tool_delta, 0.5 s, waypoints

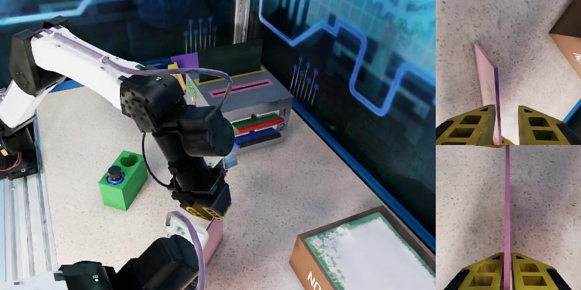R -32 585 316, 33 69 64, 90 -3 -43, 2. L 12 539 404, 40 89 -21, 80 -45 -39, 17. Camera 658, 2 67 74, 100 -3 0

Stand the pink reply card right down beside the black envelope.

R512498495500505498498 L500493501503500500501
